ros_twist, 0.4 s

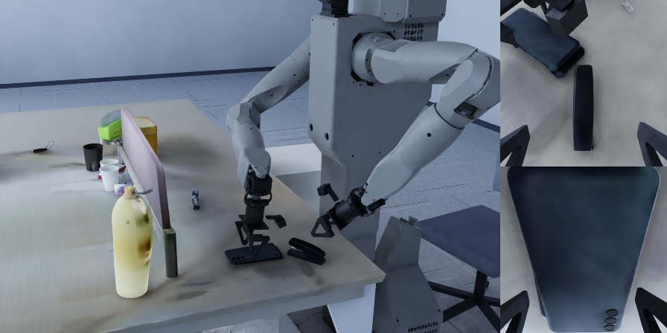R 464 201 37, 13 0 -99, 3 100 0, 89. L 271 303 120, 42 -60 -68, -82 -57 0, 89. Camera 1019 1694 887, -33 -88 -34, -94 35 0

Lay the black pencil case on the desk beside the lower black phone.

right_twist: {linear: {x: -0.003, y: 0.002, z: -0.015}, angular: {x: 0.01, y: -0.01, z: 0.02}}
right_gripper: {position: 0.048}
left_twist: {linear: {x: 0.000, y: 0.000, z: 0.000}, angular: {x: 0.00, y: 0.00, z: 0.00}}
left_gripper: {position: 0.090}
